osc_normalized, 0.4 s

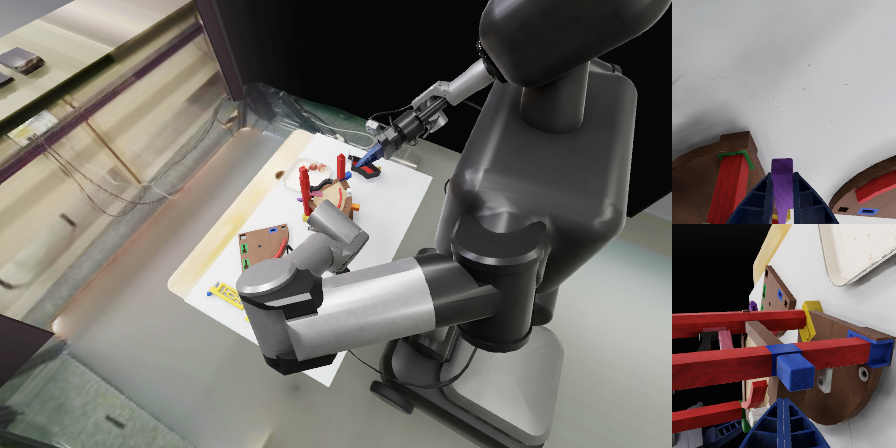R 360 -207 135, 48 81 -34, -10 -34 -94, 0. L 315 108 97, 25 -16 -96, 58 81 1, 11. Camera 104 436 910, 24 -45 -86, -88 -47 0

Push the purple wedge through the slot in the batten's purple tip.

[0.213, -0.035, 0.087, -0.132, 0.074, 0.150, 1.00, 0.256, 0.064, 0.087, 0.002, -0.002, -0.202, 1.00]
